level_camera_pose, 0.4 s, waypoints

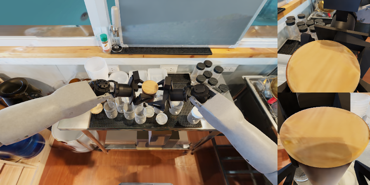R 59 542 355, -93 31 17, 18 0 98, 89. L 45 513 357, 94 31 16, 17 0 -99, 67. Base. Head 0 55. Camera 721, 0 82 57, 100 0 0
R515636339407531517518500598089 L511628339594531516517500401067 B500500500 E500500

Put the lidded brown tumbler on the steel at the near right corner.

R512637339407531518520501598089 L511628339594531516517500402025
